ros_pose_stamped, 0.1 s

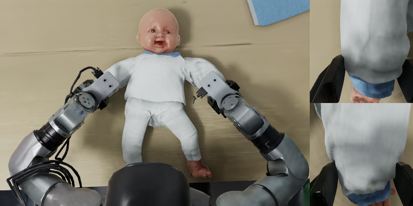R 287 -177 26, 44 8 -89, 63 -73 25, 57. L 286 171 21, 39 -11 -91, -73 -64 -23, 55. Camera 149 2 861, 12 1 -99, 0 -100 -1
right_pose: {position: {x: 0.2870, y: -0.1773, z: 0.0261}, orientation: {x: 0.903, y: 0.362, z: 0.225, w: 0.048}}
right_gripper: {position: 0.0572}
left_pose: {position: {x: 0.2862, y: 0.1714, z: 0.0210}, orientation: {x: -0.883, y: 0.420, z: -0.206, w: 0.034}}
left_gripper: {position: 0.0549}

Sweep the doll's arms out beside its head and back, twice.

right_pose: {position: {x: 0.2681, y: -0.1651, z: 0.0280}, orientation: {x: 0.936, y: 0.249, z: 0.237, w: 0.070}}
right_gripper: {position: 0.0193}
left_pose: {position: {x: 0.2667, y: 0.1566, z: 0.0244}, orientation: {x: -0.924, y: 0.305, z: -0.224, w: 0.052}}
left_gripper: {position: 0.0164}
